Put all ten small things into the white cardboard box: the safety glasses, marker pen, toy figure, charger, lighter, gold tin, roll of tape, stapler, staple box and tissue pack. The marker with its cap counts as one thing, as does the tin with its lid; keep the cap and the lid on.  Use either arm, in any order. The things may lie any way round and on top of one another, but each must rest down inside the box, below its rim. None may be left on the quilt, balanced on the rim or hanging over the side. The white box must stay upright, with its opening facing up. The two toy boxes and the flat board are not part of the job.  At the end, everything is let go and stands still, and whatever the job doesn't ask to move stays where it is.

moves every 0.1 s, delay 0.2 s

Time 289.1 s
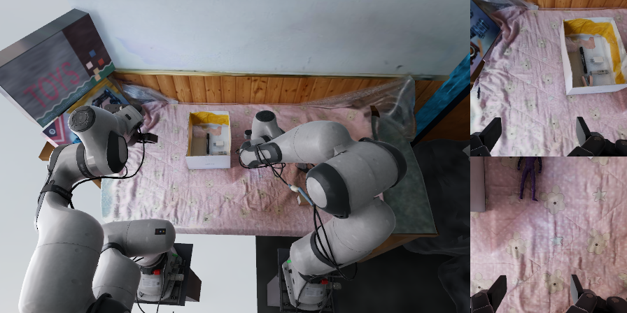C556 R529755403500600500599500510077e567617317 L413691392504588547600496497089e427641242

R531507486500499501500
R531507486
R531508487
R530508487500499500500
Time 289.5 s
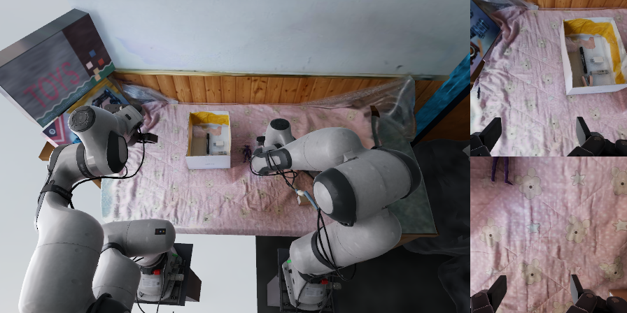C556 R543759396500600500599500511077e571615312 L413691392504588547600496497089e427641242

R530509486
R531508486500498500500
R532508487
R531508487
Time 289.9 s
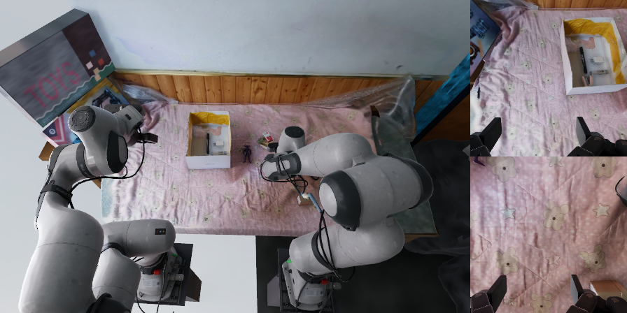C556 R556762390500600499599500513077e573614308 L413691392504588547600496497089e427641242

R531508487
R531509486501498500500
R532508487
R528508488
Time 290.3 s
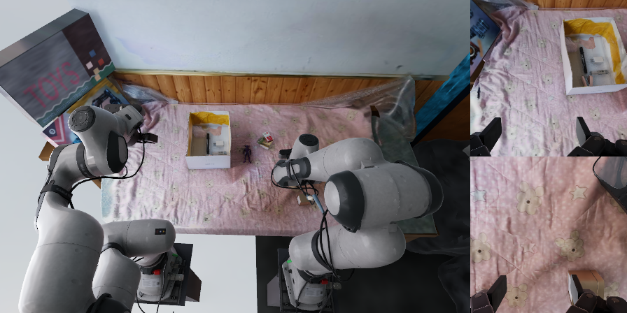C556 R569766384500600499599501514077e576614306 L413691392504588547600496497089e427641242

R518504492
R514503494
R513503494
R515504493
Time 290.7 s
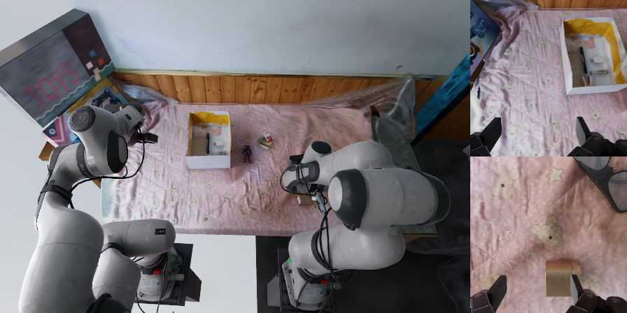C556 R577768380499600500599501514077e578614305 L413691392504588547600496497089e427641242

R512503494
R509502496
R508502497500499499500
R507502497
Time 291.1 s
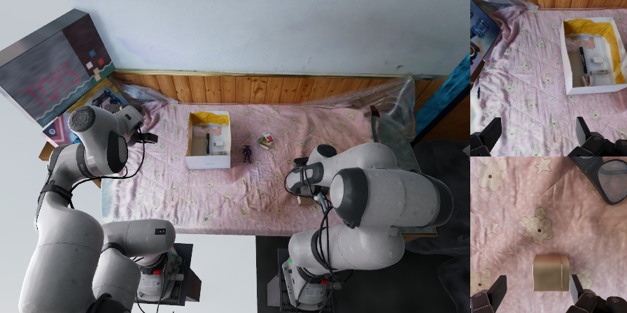C556 R582770378499600500599501514077e579614305 L413691392504588547600496497089e427641242

R507502497
R507503497
R506502497
R503502498
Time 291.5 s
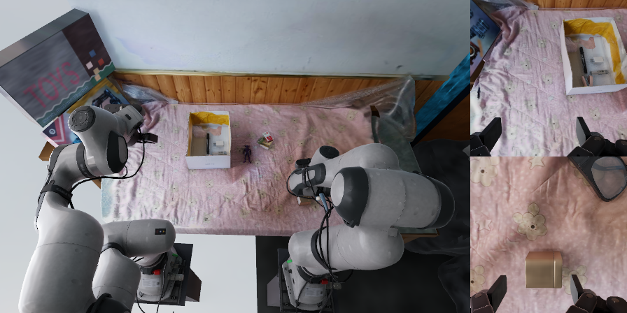C556 R584770377500600500599500515077e579614305 L413691392504588547600496497089e427641242

hold
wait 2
R501511500
R501520500
R500520500
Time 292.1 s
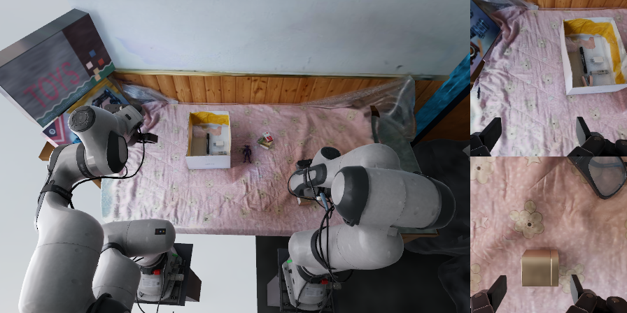C556 R586771376500600500599500515077e579614306 L413691392504588547600496497089e427641242

R499514502
R499509502
R500511500
R500511501
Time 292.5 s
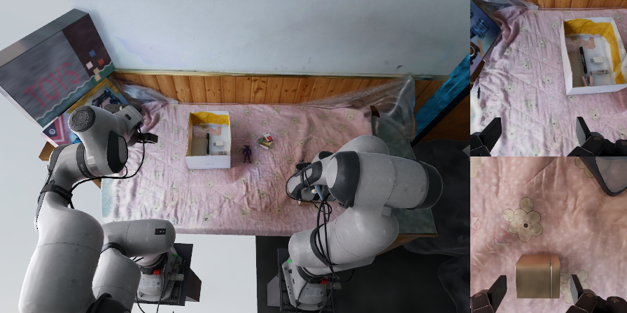C556 R586779376500600500599500515077e579616317 L413691392504588547600496497089e427641242

R500508501
R499507501
R499507501
R499507501
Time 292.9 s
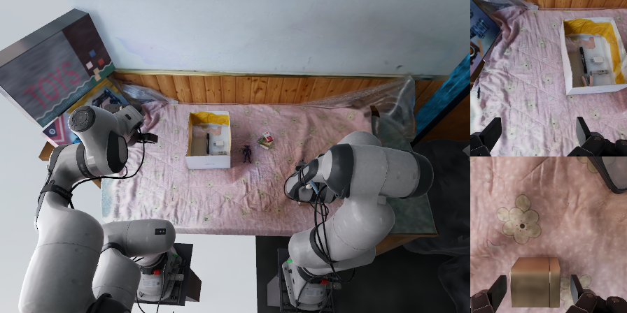C556 R586783375500600500599500515077e578618323 L413691392504588547600496497089e427641242

R499505501
R499502501
hold
hold
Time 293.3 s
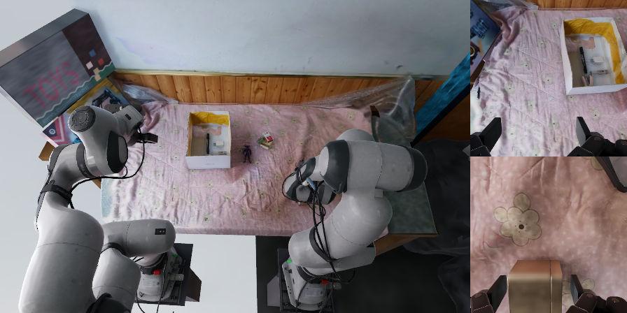C556 R586785376500600500599500515077e577619326 L413691392504588547600496497089e427641242

hold
hold
R500500500500501501460
R500500500500501501460
R500500500500500500460
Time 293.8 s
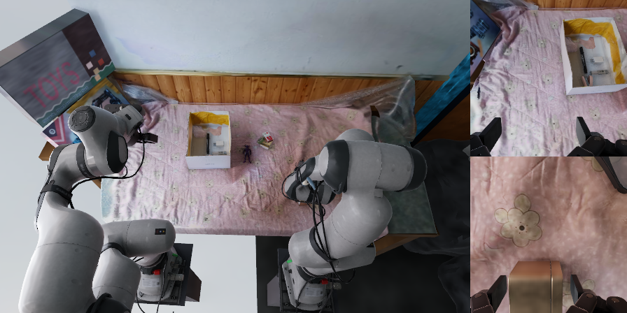C556 R586785376500600500599500515074e577619326 L413691392504588547600496497089e427641242

R500500500500500500460
R500500500500500500460
R500500499500500500460
R500500499500500500460
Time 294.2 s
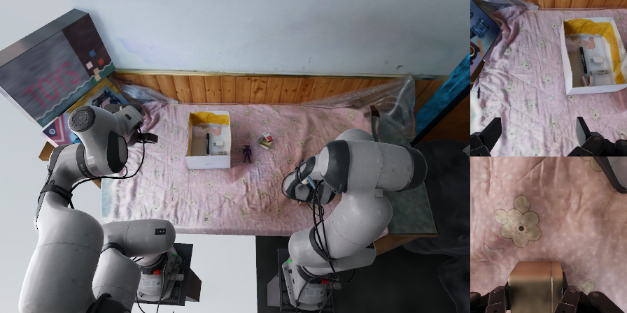C556 R586784376500600500599500515052e577619326 L413691392504588547600496497089e427641242

R500500499500500500460
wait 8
R500494500
R500487500
R500473501
